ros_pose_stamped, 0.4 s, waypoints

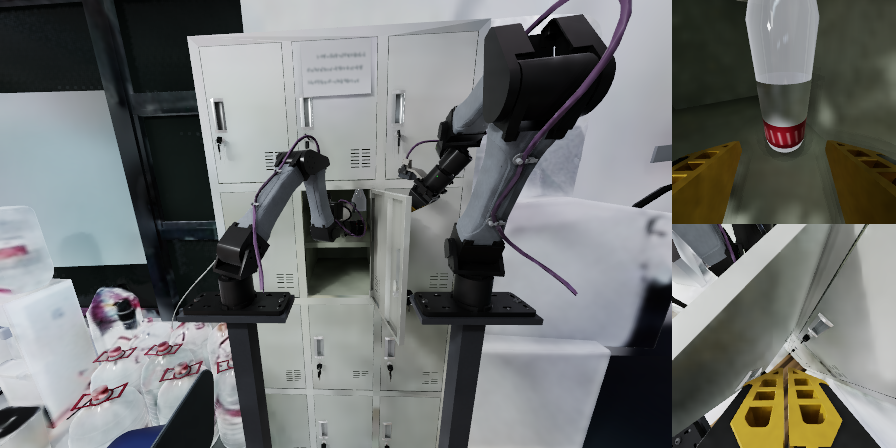R 247 -179 167, 44 48 -76, 75 -66 2, 0. L 524 -18 53, 90 -42 -10, -42 -91 -1, 80. Camera -395 7 274, 97 5 -23, 5 -100 -3
right_pose: {position: {x: 0.2474, y: -0.1786, z: 0.1665}, orientation: {x: -0.853, y: -0.392, z: -0.317, w: 0.135}}
right_gripper: {position: 0.0000}
left_pose: {position: {x: 0.5237, y: -0.0177, z: 0.0530}, orientation: {x: 0.725, y: -0.162, z: 0.655, w: 0.141}}
left_gripper: {position: 0.0802}

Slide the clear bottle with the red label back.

right_pose: {position: {x: 0.2440, y: -0.1781, z: 0.1644}, orientation: {x: -0.855, y: -0.390, z: -0.310, w: 0.140}}
left_pose: {position: {x: 0.5801, y: -0.0483, z: 0.0537}, orientation: {x: 0.721, y: -0.179, z: 0.650, w: 0.160}}
left_gripper: {position: 0.0799}
